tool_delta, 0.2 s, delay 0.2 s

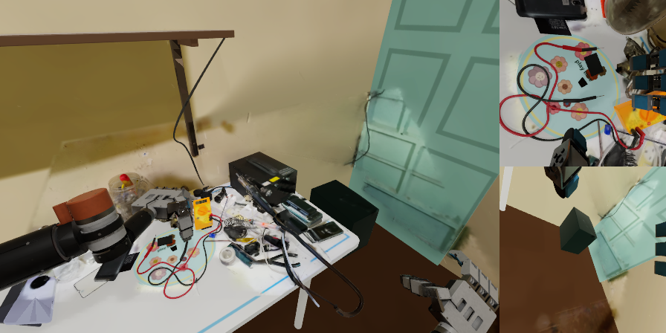R 517 664 440, -10 70 70, -99 -3 -10, 141, tips -102 -34 150, -164 -201 127, -135 -219 125, -105 -237 123. L -220 559 549, 2 99 -14, -43 14 89, 96, tips -102 49 144, -129 163 144, -102 181 142, -70 190 140. Base. Camera 655, 0 51 86, 100 1 0

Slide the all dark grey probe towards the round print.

R500500500500500500501t500500500r500500500 L501483508500499502445t502512494i526460495m524459496r523458491 B500500500
